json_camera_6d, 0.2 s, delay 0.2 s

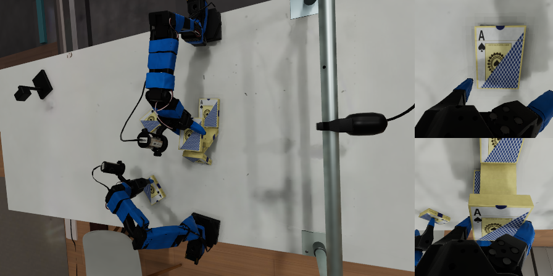R -60 -14 582, 26 50 83, 94 6 -33, 65. L -211 163 741, 42 -2 91, -76 54 36, 84. Camera 645, -36 7 -93
{"right": {"position": [-0.060, -0.014, 0.582], "rotation": [0.213, -0.866, 0.453, 0.942, 0.059, -0.329], "gripper": 0.065}, "left": {"position": [-0.211, 0.163, 0.741], "rotation": [0.500, 0.839, -0.215, -0.757, 0.543, 0.364], "gripper": 0.084}}

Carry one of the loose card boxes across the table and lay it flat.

{"right": {"position": [-0.057, -0.014, 0.590], "rotation": [0.206, -0.879, 0.429, 0.942, 0.060, -0.331], "gripper": 0.026}, "left": {"position": [-0.211, 0.163, 0.741], "rotation": [0.500, 0.839, -0.215, -0.757, 0.543, 0.364], "gripper": 0.085}}
